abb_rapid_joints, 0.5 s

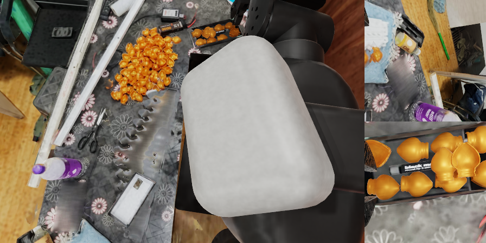R joints -16 -107 99 -88 -73 -8 16, 17 -680 58, 8 -4 -100, 26 -96 6, 32. L joints 12 15 46 -131 -18 54 -81, 377 441 252, 75 -33 -57, -39 -92 1, 92. Camera 161 42 900, 3 -23 -97, -99 -14 0
T_ROB_R: MoveAbsJ [-15.6,-106.9,99.1,-88.5,-73.4,-8.3,15.8], vmax, fine, tool0;
T_ROB_R: g_MoveTo 32.4;
T_ROB_L: MoveAbsJ [11.7,14.8,45.7,-131.2,-17.8,53.6,-81.4], vmax, fine, tool0;
T_ROB_L: g_MoveTo 92.4;

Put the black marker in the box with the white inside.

T_ROB_R: MoveAbsJ [-16.2,-102.5,113.3,-79.0,-77.2,-34.1,20.1], vmax, fine, tool0;
T_ROB_R: g_MoveTo 26.7;
